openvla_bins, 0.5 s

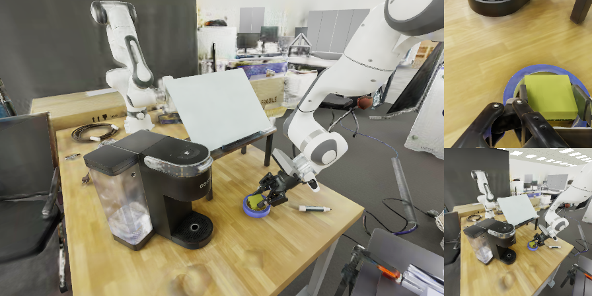R 130 188 779, -76 62 20, -16 -48 86, 52. Camera 584, -1 -87 -49

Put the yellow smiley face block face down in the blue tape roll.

128 131 129 126 122 140 35
